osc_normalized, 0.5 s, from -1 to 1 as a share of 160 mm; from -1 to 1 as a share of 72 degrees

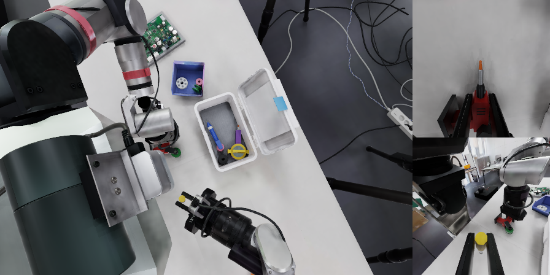R 96 -61 225, -60 73 -33, 80 56 -20, 18. L 98 166 27, 0 0 -100, 97 -24 0, 26. Camera 182 -23 918, 6 14 -99, 91 -40 0

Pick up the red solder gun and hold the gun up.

[0.000, 0.000, 0.000, 0.000, 0.000, 0.000, 1.00, 0.003, -0.003, 0.120, 0.000, 0.000, 0.000, 1.00]
